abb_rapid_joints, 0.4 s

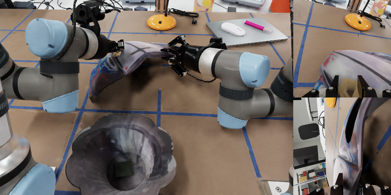R joints 99 -45 134 -245 -57 84, 506 -14 87, 67 66 -34, -33 -15 -93, 22. L joints -93 -117 -145 45 76 -11, 509 152 99, 78 -27 -57, -13 -95 27, 30. Camera -68 11 481, 68 5 -73, 6 -100 -1
T_ROB_R: MoveAbsJ [98.8,-45.4,133.9,-245.4,-56.6,84.0], vmax, fine, tool0;
T_ROB_R: g_MoveTo 21.7;
T_ROB_L: MoveAbsJ [-93.1,-116.7,-145.0,45.3,76.0,-10.6], vmax, fine, tool0;
T_ROB_L: g_MoveTo 30.2;

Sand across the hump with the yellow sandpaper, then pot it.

T_ROB_R: g_MoveTo 0.3;
T_ROB_L: MoveAbsJ [-92.0,-116.9,-146.0,46.0,75.0,-9.9], vmax, fine, tool0;
T_ROB_L: g_MoveTo 0.7;
